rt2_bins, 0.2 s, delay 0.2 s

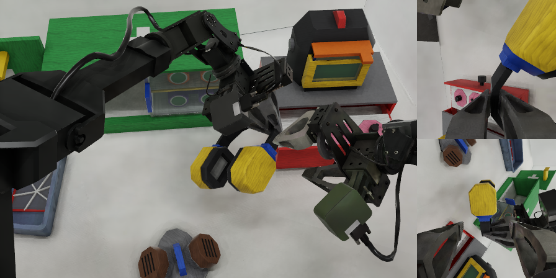R 222 -90 272, 44 57 -70, 40 58 72, 68. L 312 -80 220, -32 -57 -75, 4 79 -61, 7. Camera -104 59 826, 55 -4 -83, -7 -100 0

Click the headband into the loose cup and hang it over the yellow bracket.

0 128 128 128 128 128 128 0 137 170 130 133 75 157 255
